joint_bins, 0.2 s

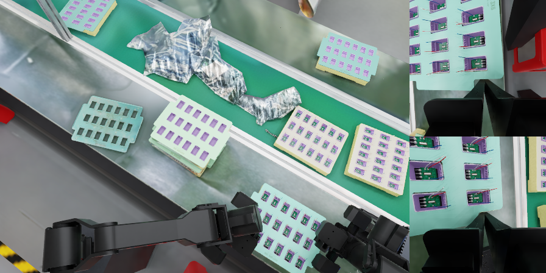R joints -11 83 51 -39 -18 -87, 311 -314 77, 37 24 -90, 92 -23 32, 0. L joints -59 108 78 -36 1 47, 225 -76 75, 19 -37 -91, -93 23 -29, 0. Camera 141 3 855, 36 13 -92, 37 -93 2

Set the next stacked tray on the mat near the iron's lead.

121 128 124 130 127 121 0 123 133 130 130 125 123 0
